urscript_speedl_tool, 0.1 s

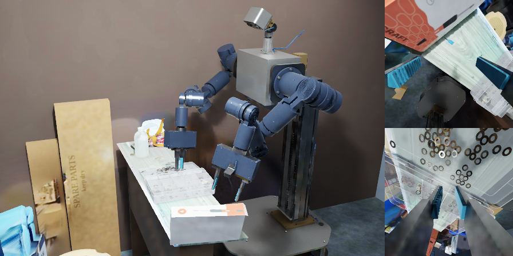R -59 787 1654, -4 94 -33, 72 26 64, 21. L 122 728 1310, -28 95 -9, -84 -20 50, 92. Camera 860, 0 34 94, 100 0 0

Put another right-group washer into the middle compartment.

speedl(in_tool([0.034, 0.066, 0.019, -0.16, 0.04, -0.83]), a=5) # right
rq_move(196) # right
speedl(in_tool([0.000, 0.000, 0.000, 0.00, 0.00, 0.00]), a=5) # left
rq_move(1) # left
